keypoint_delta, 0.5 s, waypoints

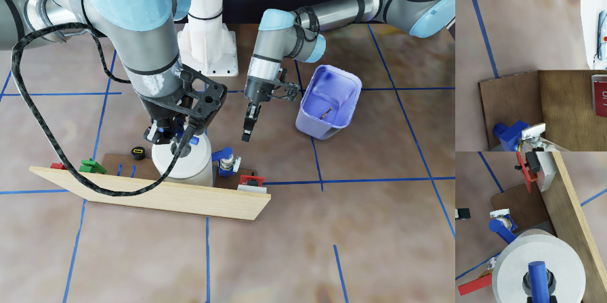R -88 456 251, 1 100 0, -47 0 -88, 18. L 77 627 338, -19 74 -64, -21 -67 -71, 0. Camera 817, 3 91 42, 100 -4 0

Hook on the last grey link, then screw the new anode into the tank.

R498498503496500514498499480 L500500500501503503499497497
